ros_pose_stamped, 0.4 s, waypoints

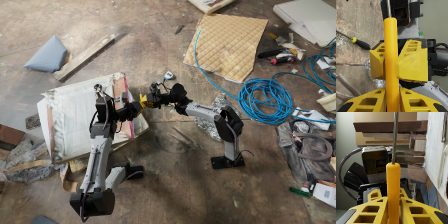R 319 157 284, -9 99 10, -2 10 -99, 11. L 288 163 286, 46 -83 -32, 2 -36 93, 11. Camera -43 80 902, 42 -6 -90, -11 -99 1
right_pose: {position: {x: 0.3190, y: 0.1567, z: 0.2838}, orientation: {x: -0.669, y: -0.027, z: 0.041, w: 0.742}}
right_gripper: {position: 0.0106}
left_pose: {position: {x: 0.2878, y: 0.1632, z: 0.2857}, orientation: {x: 0.801, y: 0.143, z: 0.191, w: 0.549}}
left_gripper: {position: 0.0111}

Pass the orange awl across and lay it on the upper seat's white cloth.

right_pose: {position: {x: 0.3190, y: 0.1556, z: 0.2858}, orientation: {x: -0.669, y: -0.024, z: 0.044, w: 0.742}}
right_gripper: {position: 0.0324}
left_pose: {position: {x: 0.2882, y: 0.1632, z: 0.2869}, orientation: {x: 0.801, y: 0.138, z: 0.197, w: 0.548}}
left_gripper: {position: 0.0000}
